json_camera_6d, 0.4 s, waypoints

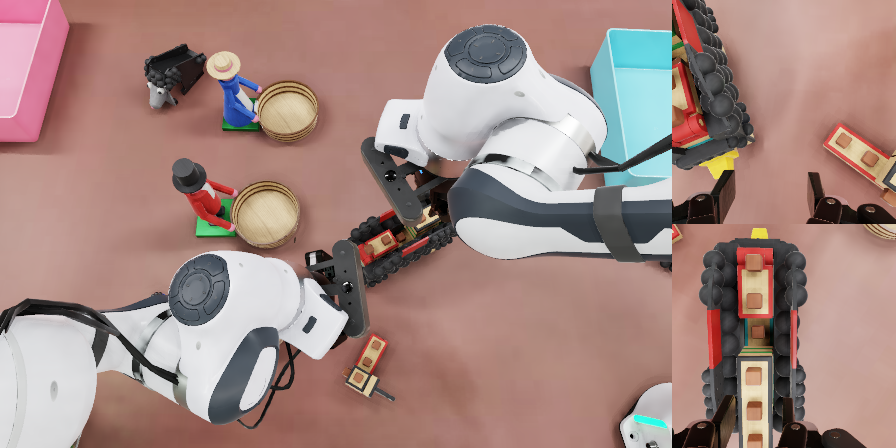R 143 -38 780, 2 32 95, -48 -82 30, 36. L 12 122 799, 42 17 89, 12 96 -24, 52. Camera 896, -2 -36 -93
{"right": {"position": [0.143, -0.038, 0.780], "rotation": [-0.875, 0.465, -0.137, -0.484, -0.824, 0.295], "gripper": 0.036}, "left": {"position": [0.012, 0.122, 0.799], "rotation": [0.901, -0.208, -0.381, 0.122, 0.964, -0.238], "gripper": 0.052}}

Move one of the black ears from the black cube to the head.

{"right": {"position": [0.147, -0.041, 0.755], "rotation": [-0.871, 0.466, -0.155, -0.491, -0.813, 0.313], "gripper": 0.035}, "left": {"position": [0.010, 0.170, 0.784], "rotation": [0.956, 0.055, -0.288, -0.137, 0.952, -0.272], "gripper": 0.052}}
